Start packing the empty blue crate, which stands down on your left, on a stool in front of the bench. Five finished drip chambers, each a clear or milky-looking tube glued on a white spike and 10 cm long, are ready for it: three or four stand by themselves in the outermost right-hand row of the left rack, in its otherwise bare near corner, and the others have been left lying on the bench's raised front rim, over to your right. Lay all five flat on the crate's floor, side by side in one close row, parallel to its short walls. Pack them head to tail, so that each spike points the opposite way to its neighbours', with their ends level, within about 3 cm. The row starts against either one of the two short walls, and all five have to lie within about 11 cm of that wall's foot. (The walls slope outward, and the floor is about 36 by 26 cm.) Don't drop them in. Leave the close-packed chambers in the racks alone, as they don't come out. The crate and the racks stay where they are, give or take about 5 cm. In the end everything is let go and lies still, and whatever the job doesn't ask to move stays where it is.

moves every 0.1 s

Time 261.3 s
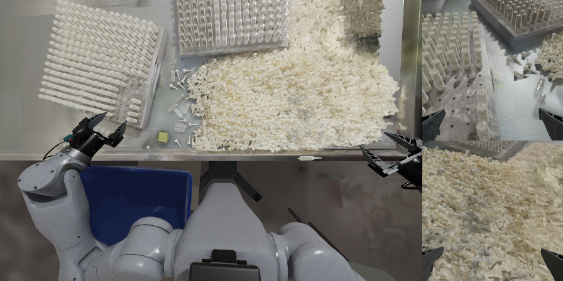C595 R623631246459559570586499552082e608583137 L401632266531559575593499463083e393606142

L498503499501500500500e502501497
L493512495503498499500e508505490
L487524487505496497500e516509480
L484534480506495496500e524511473
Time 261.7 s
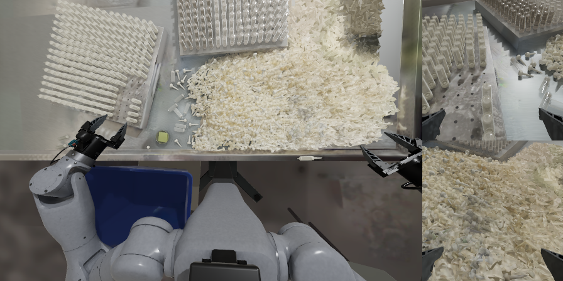C595 R623631246459559570586499552082e608583137 L398637264530553580594500465083e397608137

L485539474507494496500e529512470
L489539470508494496500e533511470
L494536470507494497500e532509473
L498529474505495497500e527507479
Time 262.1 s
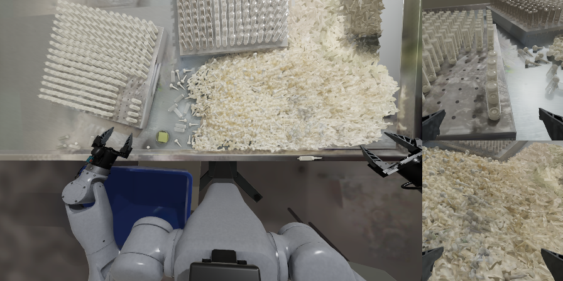C595 R623631246459559570586499552082e608583137 L395651253526542587596500472083e408612127

L501518483503497498500e518504487
L501509492e508501495
L500503497
L500501499
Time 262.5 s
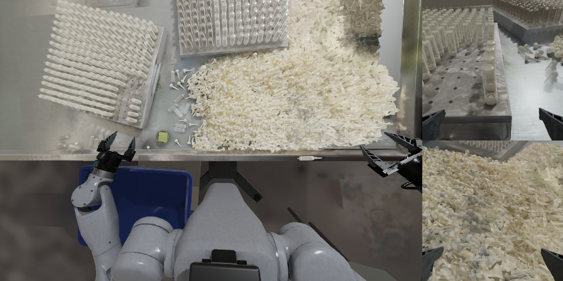C595 R623631246459559570586499552082e608583137 L395654250525540588596500473083e412613125

hold
hold
L501502504500500500460
L502504509500500500460
L503505513500500500470
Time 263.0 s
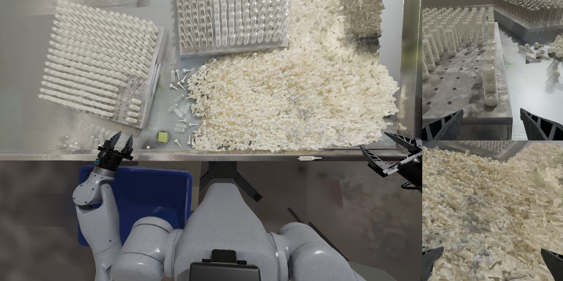C595 R623631246459559570586499552082e608583137 L395655252524540588596500474046e411613126

L504505513500500500489
L504505513
L503505513
L503505513
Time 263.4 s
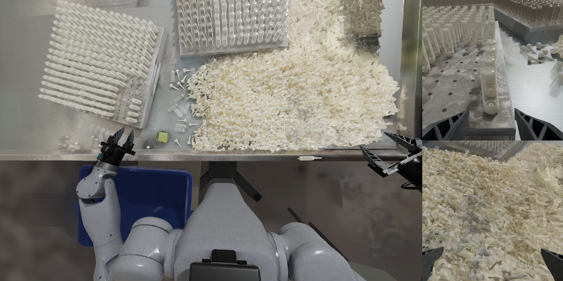C595 R623631246459559570586499552082e608583137 L396657257524540588596500474040e408615129

L503505513
L504505513
L504505513
L504505513
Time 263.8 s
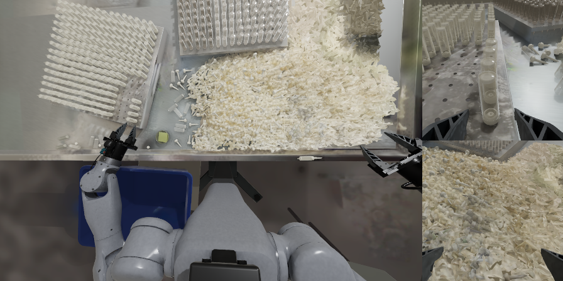C595 R623631246459559570586499552082e608583137 L398659262524540588596500474040e406617132

L503505513
L503505511
L502504509
L501502505500500500461
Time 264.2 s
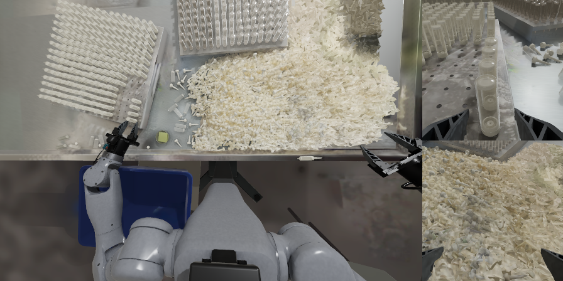C595 R623631246459559570586499552082e608583137 L399661266524540588596499474033e404619135

L500500503500500500461
L500500501500500500476
L500500501500500500485
L500500501500500500485
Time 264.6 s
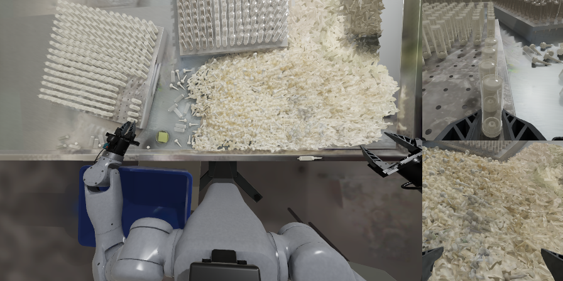C595 R623631246459559570586499552082e608583137 L399661266525540588596499473017e404619136

L500500501500500500485
L499494500
L499489500
L500479500
L501474500
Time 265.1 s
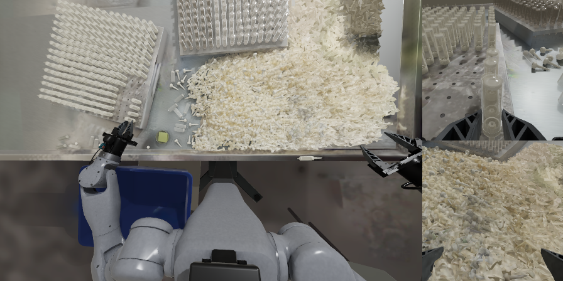C595 R623631246459559570586499552082e608583137 L399656266524541588596499474017e404618135

L499471495
L497471488
L493473476
L490475468
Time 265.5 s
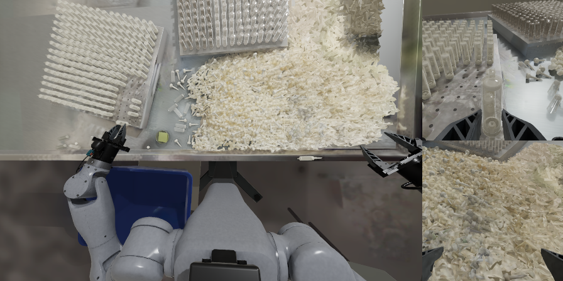C595 R623631246459559570586499552082e608583137 L398645260525540588596499473017e406615131

L492486478
L496496492
hold
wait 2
L496499496500499502490e504499496
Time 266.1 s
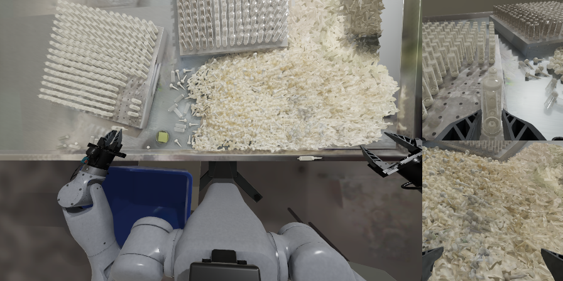C595 R623631246459559570586499552082e608583137 L396643256524540588597500474017e410613126

L483499486501494508490e515499487
L467499471501488515490e531498476
L455497455500483520490e546495469
L449492441498480525490e557491467
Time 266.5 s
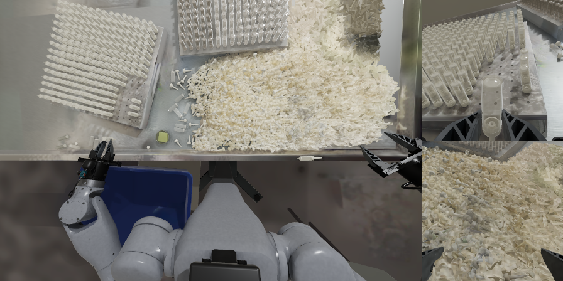C595 R623631246459559570586499552082e608583137 L384642246503542590597519487017e420613119

L450487432495479528490e563486470
L456482429493481528490e564483476
L466479434491484526490e558482483
L476481446491487521490e547485490
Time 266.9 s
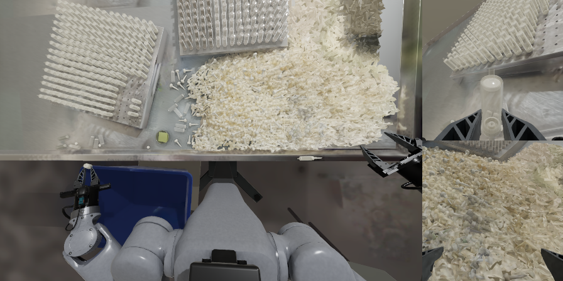C595 R623631246459559570586499552082e608583137 L365635216460544580581559508017e445606109

L488486467494492513490e530490495
L495494486498497505490e512495498
L499498497
hold
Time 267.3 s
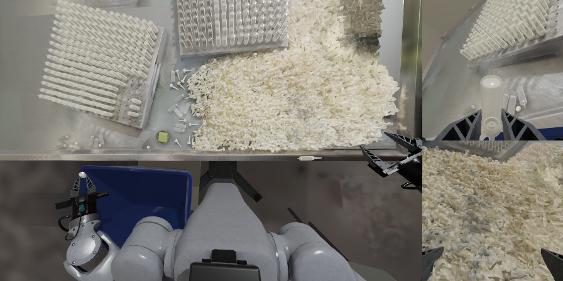C595 R623631246459559570586499552082e608583137 L363632210453543577576565510017e451604108

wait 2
L495510495498498498490e498502500
L487540484492494493490e492506502
L481578469484489487490e484512504
L484609455477486482490e479517506
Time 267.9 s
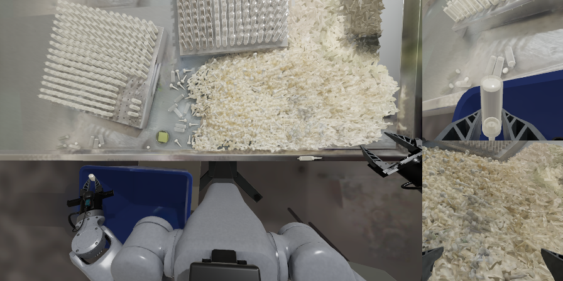C595 R623631246459559570586499552082e608583137 L357654199451561562582557509017e448607109

L495626444471485480490e475520509
L508627436467486480490e473520511
L518613433466489482490e473519512
L521590436468492487490e476516512
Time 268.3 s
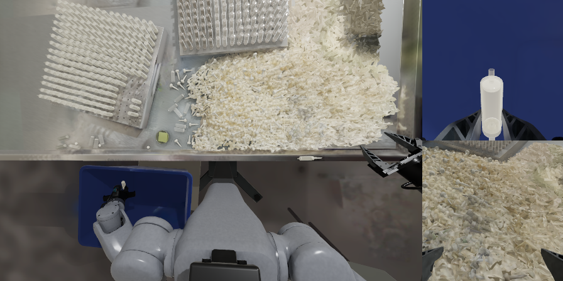C595 R623631246459559570586499552082e608583137 L360702171462591515592538504017e438614113

L519563448474495491490e481513510
L514536469484497495490e488508507
L505514489494499498490e494504504
L501503499
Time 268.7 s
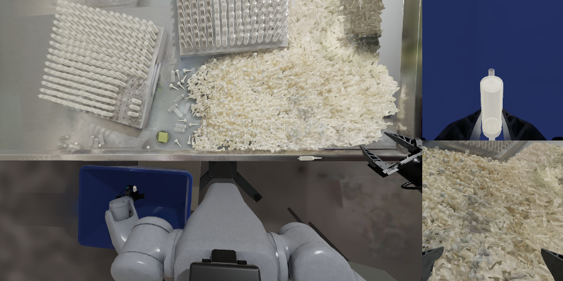C595 R623631246459559570586499552082e608583137 L364715159468595495595532501017e434617115

hold
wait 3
L499500502
hold
hold
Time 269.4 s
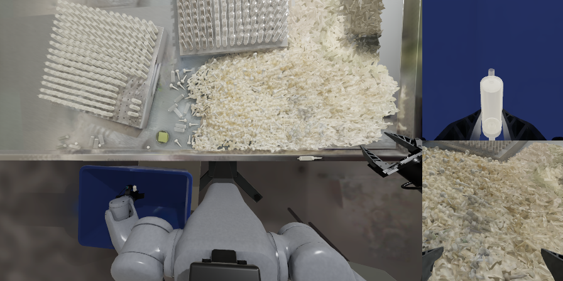C595 R623631246459559570586499552082e608583137 L364715160468595495595532501017e433617116

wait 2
L497504499
L494507499
L493509499499500500490
L493509500
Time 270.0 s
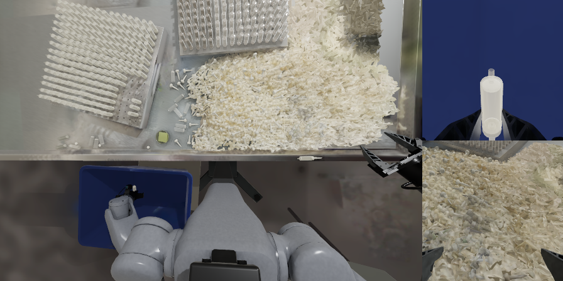C595 R623631246459559570586499552082e608583137 L362717159468595495595532501017e432618117

L494509500
L494509499
L497509499
L498507500
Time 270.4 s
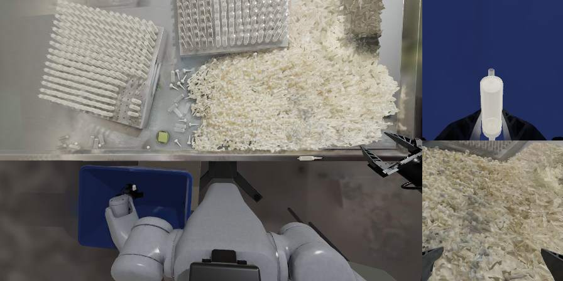C595 R623631246459559570586499552082e608583137 L360721159468595494595532500017e431620118

L500507501
L500507501
L503506500499500500514
L505504500499500500510
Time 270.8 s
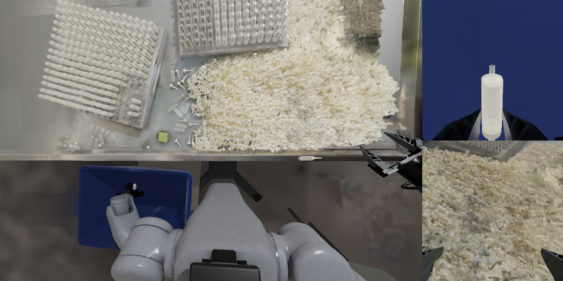C595 R623631246459559570586499552082e608583137 L360722159467594494594533500022e430621119

L505498499500500499507e505502500
L501492500e505500498
L500484501
L501478501
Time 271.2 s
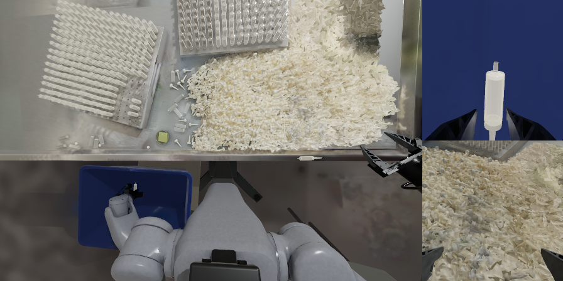C595 R623631246459559570586499552082e608583137 L360718160468595494595532500026e432621118

L505475514508500499500
L509474527515501497500
L511471531518501497515
L510469532519501498515
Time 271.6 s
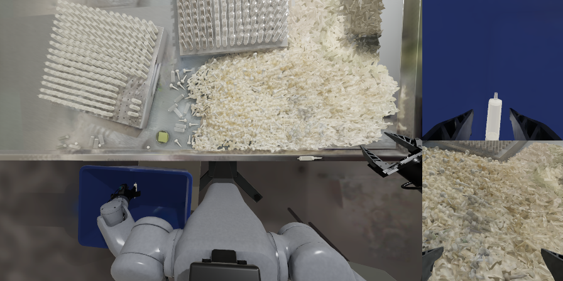C595 R623631246459559570586499552082e608583137 L364707171472595515596528505036e437618115

L510466531519502499509
L509462530518503500500
L508457529518503501500
L508454529518503502500
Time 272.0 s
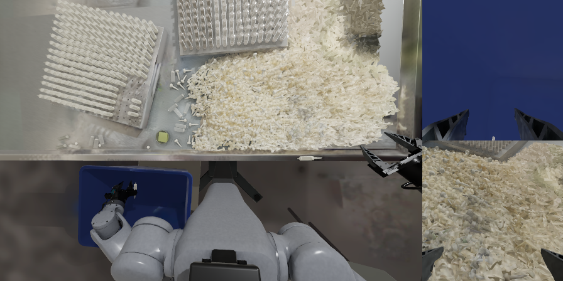C595 R623631246459559570586499552082e608583137 L367693183473588538596526507040e445617114

L509451526518504503500
L510450524517505504500
L511449521516505505500
L513448520515506505500
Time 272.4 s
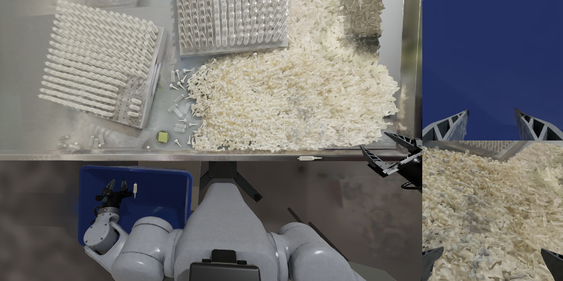C595 R623631246459559570586499552082e608583137 L372670196473572564595530507040e455617113

L514447517514506506500
L515447516513506507500
L517448515513507507500
L519448514512507508500e517484496
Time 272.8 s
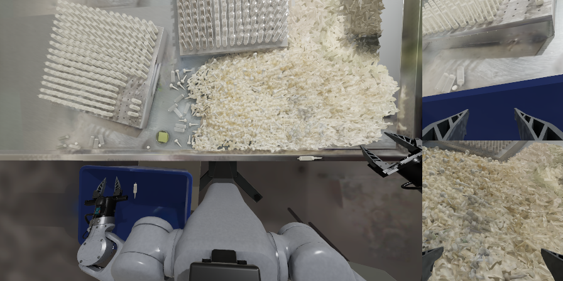C595 R623631246459559570586499552082e608583137 L378651203475557578593536504040e462616113

L511470507507504505500e510485495
L503493500
hold
hold
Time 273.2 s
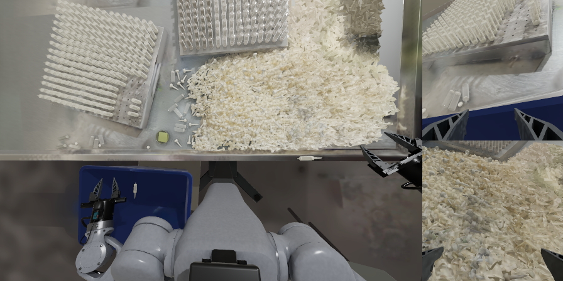C595 R623631246459559570586499552082e608583137 L381644204475551582591540503040e463612112

hold
L501500504501500499500e497500499
L501500514503502497500e488503499
L501502528506504495500e475507500
L502503541509506492500e463511502
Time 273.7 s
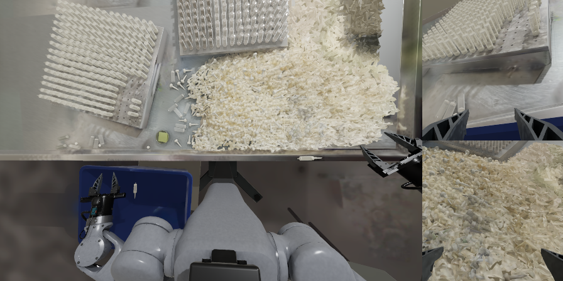C595 R623631246459559570586499552082e608583137 L381644212480547586594535502040e456614112

L507505552510508489500e453512505
L510506559509510488500e445513509
L515508562507511488500e441512515
L519511563505511488500e439509520
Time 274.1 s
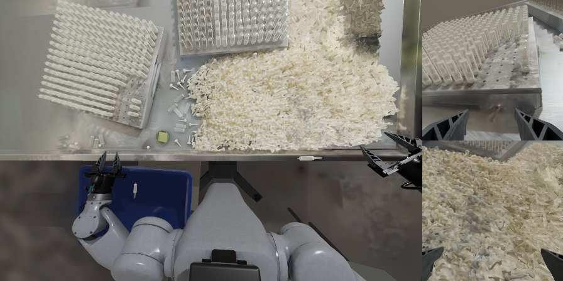C595 R623631246459559570586499552082e608583137 L385646235499538592598519493040e435618116

L523514561502512488500e440506525
L524516556499511489500e443503529
L523516549497510491500e449500530
L523516540496509493500e456497530
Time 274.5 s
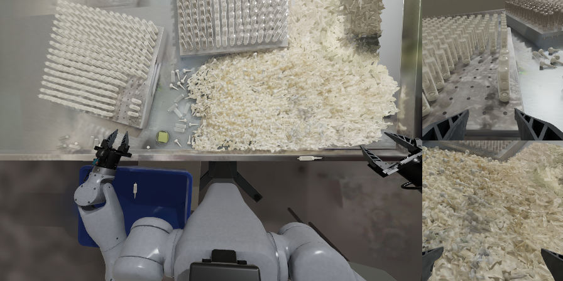C595 R623631246459559570586499552082e608583137 L394652256517538591598504479040e414619127

L519515532495507496500e465495526
L514513523496505497500e474495521
L508508513498503499500e485497513
L503504505e494499505
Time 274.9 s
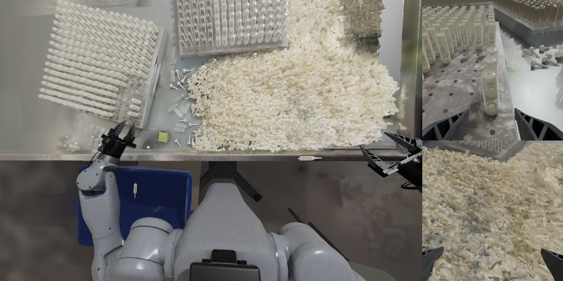C595 R623631246459559570586499552082e608583137 L398657264524542588596500473040e405618134

L501501502
hold
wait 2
L501502505
L502504510
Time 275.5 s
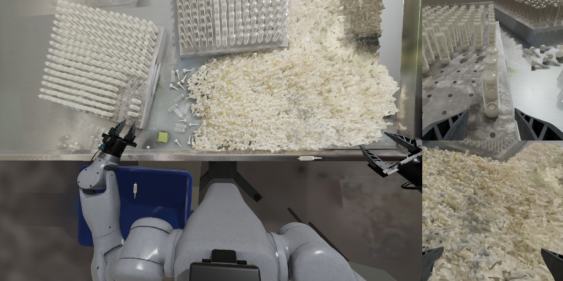C595 R623631246459559570586499552082e608583137 L398657266524542588596500474040e404618135

L504505513
L504506513
L504506512
L504506512
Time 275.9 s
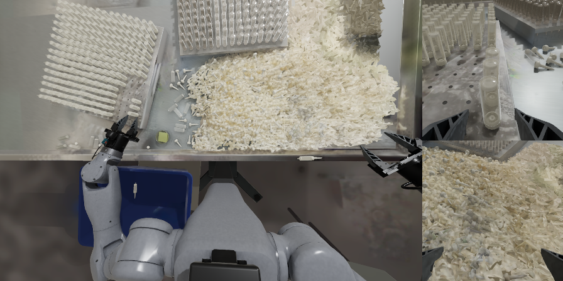C595 R623631246459559570586499552082e608583137 L400660271524542588596500474040e401619139

L504505511
L503504510
L501503505499500500460
L501501502499500499460
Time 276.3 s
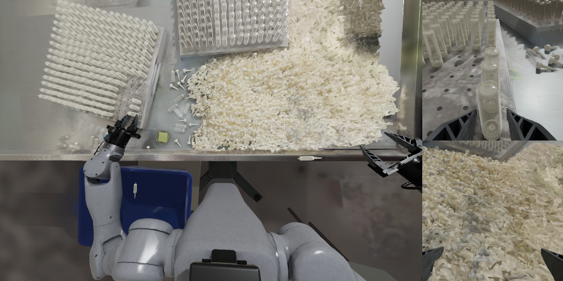C595 R623631246459559570586499552082e608583137 L401661274524542587596500473022e400620142

L500500500500500499475
L500500500500500500485
L501500500500500500485
L501500500500500500485
L500493500
L500486500
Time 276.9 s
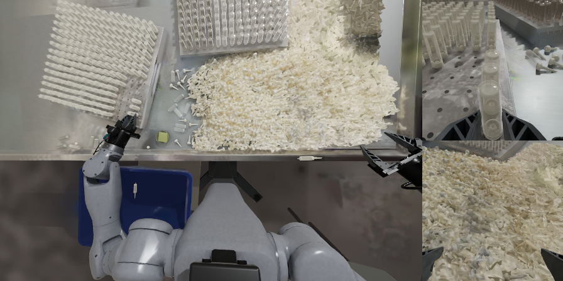C595 R623631246459559570586499552082e608583137 L401660274524542587596499474017e400620142

L500474500
L500467499
L495464484
L491466469
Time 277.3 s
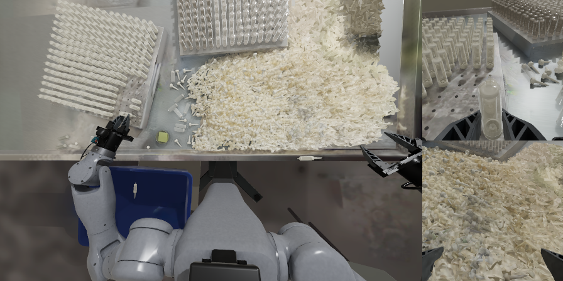C595 R623631246459559570586499552082e608583137 L400647270525542587596499473017e401618138

L486469458
L485469455
L489482472
L495495490
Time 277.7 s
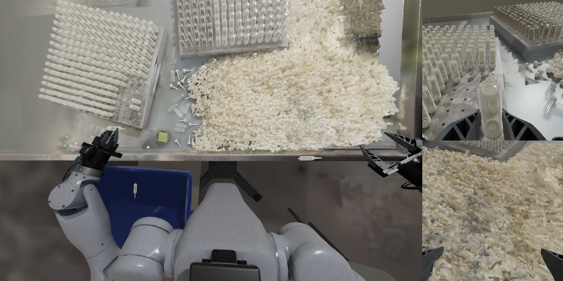C595 R623631246459559570586499552082e608583137 L396638257524542588596500474017e408614128

hold
hold
hold
L500499499501500499490e502500499
L501498496503497495490e508501494
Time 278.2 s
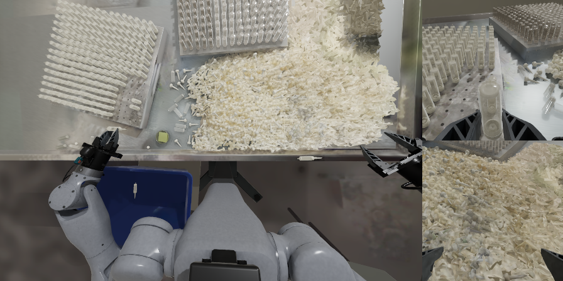C595 R623631246459559570586499552082e608583137 L396637256524540588597498474017e410614127

L500498492505493490490e517502488
L499498488507489485490e526503483
L495496484509485481490e534503479
L489494479511480477490e542502477
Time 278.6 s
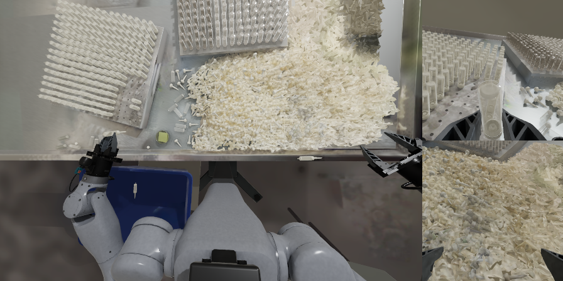C595 R623631246459559570586499552082e608583137 L395635253518527595597482487017e418615122

L481494473512476475490e549500477
L473496466513472474490e554498479
L467498459513468473490e558495482
L463503451513466472490e561493486
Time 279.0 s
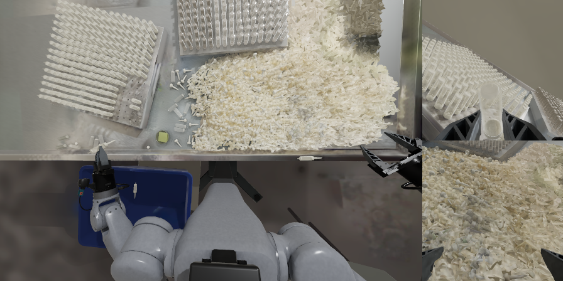C595 R623631246459559570586499552082e608583137 L383632237479505598579442520017e442614113

L462508444512464473490e560491491
L464514438511464473490e559489496
L470518436511466475490e555488501
L477521436509468477490e550489504
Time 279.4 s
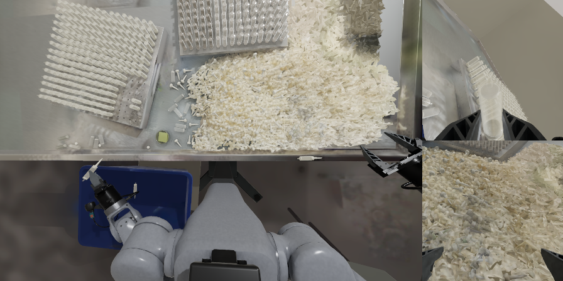C595 R623631246459559570586499552082e608583137 L368637212436506577537415537017e464610112

L485522441508471479490e544489506
L492520449507476483490e535490507
L497517462505482488490e526493507
L499511477503489493490e515496504
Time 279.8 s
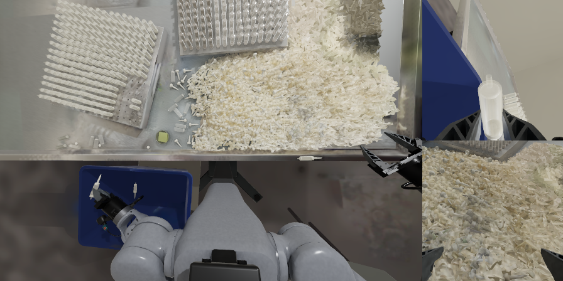C595 R623631246459559570586499552082e608583137 L365644194418515555506407535017e477607114

L501504491501496497490e506498502
L501502498
hold
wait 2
L497507496500498497490e497501499
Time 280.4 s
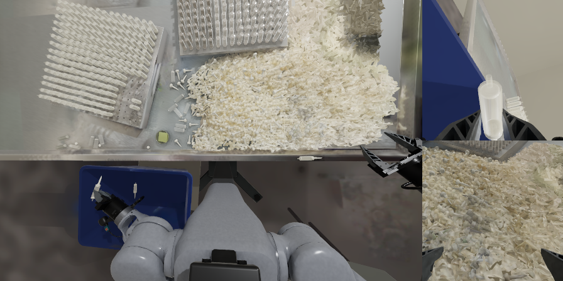C595 R623631246459559570586499552082e608583137 L365645192417517553503406535017e477607114

L489523487500493492490e490504497
L481546476499488484490e479507495
L479567467498484476490e470510493
L483581461497480471490e463511494
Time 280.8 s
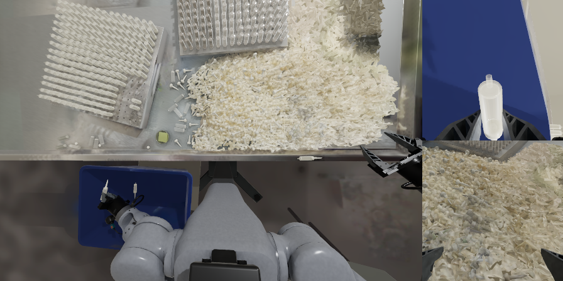C595 R623631246459559570586499552082e608583137 L358667180416542534470411534017e469609112

L492589459496478467490e458512495
L506590462496479464490e455512498
L517581467496480464490e456511500
L524568474496482466490e459509503
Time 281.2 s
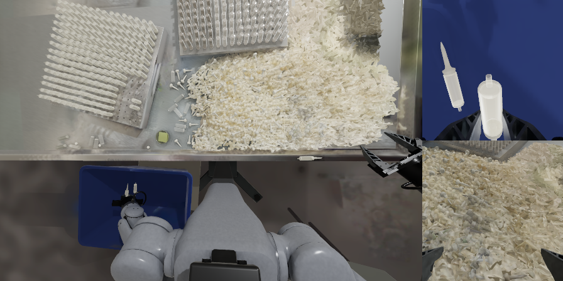C595 R623631246459559570586499552082e608583137 L363702164443582507421442520017e453613112

L526551483497485471490e464508504
L522534490497488478490e472506505
L514519496498493487490e482504504
L505507501500498495490e492501502
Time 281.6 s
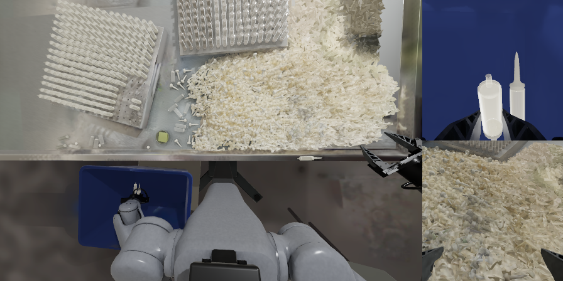C595 R623631246459559570586499552082e608583137 L371715160466594498406466508017e443615113

L501502500
hold
hold
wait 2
L497504500
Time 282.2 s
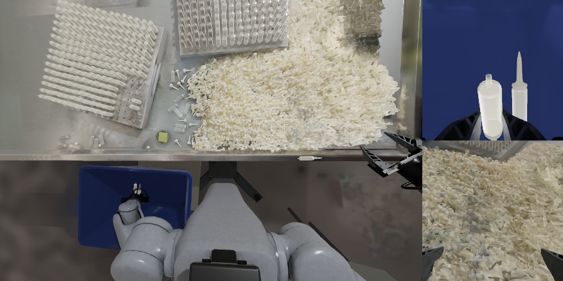C595 R623631246459559570586499552082e608583137 L371715160467594498406467508017e443616113

L494509501
L493511503
L493512503e500514507
L493512502e501514507
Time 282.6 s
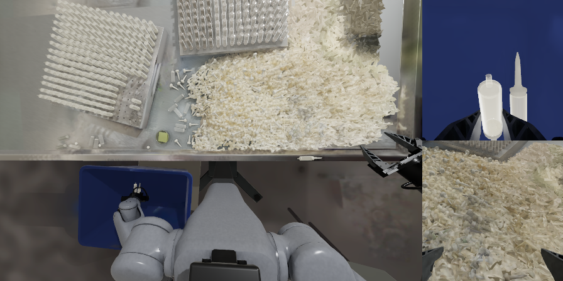C595 R623631246459559570586499552082e608583137 L368719160467594498406467509017e441619115

L494511502
L494510502
L493509503
L494506502
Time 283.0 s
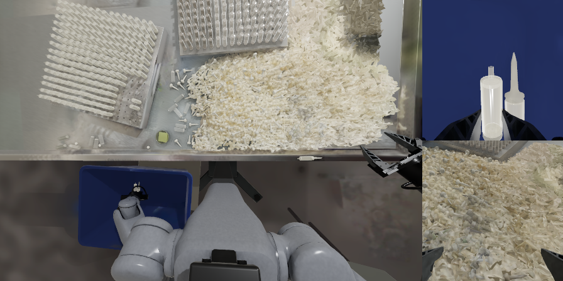C595 R623631246459559570586499552082e608583137 L365722160467594498406467508017e440622117

L494503502
L494502501
L493501500
L493501500
